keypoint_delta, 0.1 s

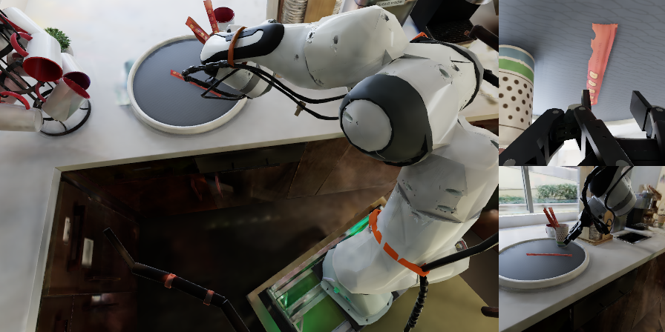R -130 708 647, -57 77 30, -47 0 -88, 43. Camera 817, -1 91 41, 100 1 0

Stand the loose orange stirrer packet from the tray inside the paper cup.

R505524502501500504498500495
